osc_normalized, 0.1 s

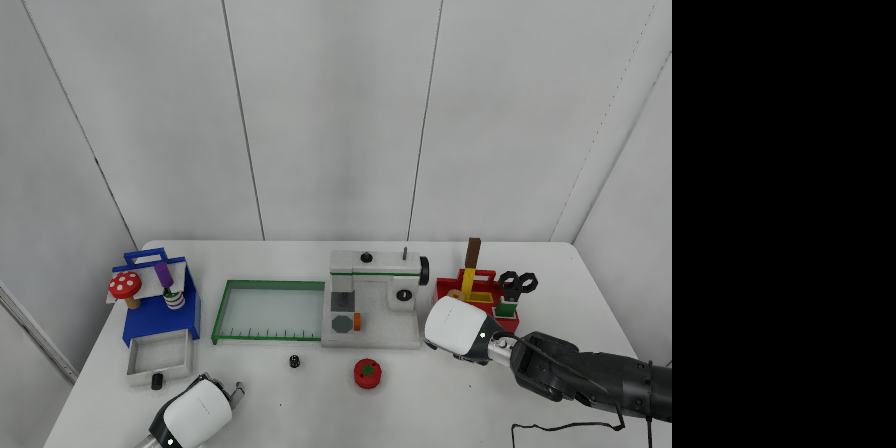R 438 -199 107, 5 -1 -100, 47 88 1, 29, tips -59 127 173, -54 180 166, -41 122 106, -59 127 97, -85 124 93. L 374 239 38, 68 9 -73, 43 -85 30, 73, tips -4 106 189, -5 199 181, 5 124 115, 24 130 113, 45 130 116. Camera 9 5 828, 74 1 -67, 0 -100 -1

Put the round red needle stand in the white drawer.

[-0.016, -0.038, 0.007, 0.002, 0.009, -0.024, 0.26, 0.000, 0.000, 0.000, 0.000, 0.000, 0.000, 0.000, 0.000, 0.000, 0.000, 0.000, 0.000, 0.000, 0.000, 0.000, 0.009, -0.046, 0.016, -0.028, 0.008, -0.003, -0.69, 0.000, 0.000, 0.000, 0.000, 0.000, 0.000, 0.000, 0.000, 0.000, 0.000, 0.000, 0.000, 0.000, 0.000, 0.000]
